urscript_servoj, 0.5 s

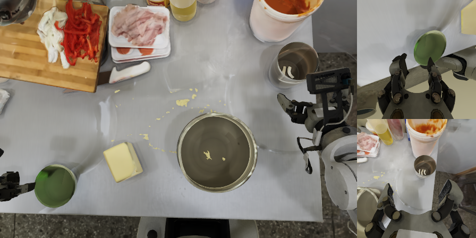R joints -69 -48 84 -136 -55 24 80, 451 -240 227, 80 13 -59, 17 -98 2, 121. L joints 141 -32 -146 -103 -5 -23 -84, 211 501 91, 13 -35 -93, -13 -93 34, 49. Camera 299 5 855, 13 7 -99, 1 -100 -7
servoj([-1.1982, -0.8443, 1.4620, -2.3712, -0.9645, 0.4211, 1.4007]) # right
rq_move(0) # right
servoj([2.4522, -0.5670, -2.5475, -1.7952, -0.0840, -0.4010, -1.4709]) # left
rq_move(151) # left

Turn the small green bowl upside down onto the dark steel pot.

servoj([2.5057, -0.5513, -2.5109, -1.8004, -0.0691, -0.4058, -1.3774]) # left
rq_move(154) # left
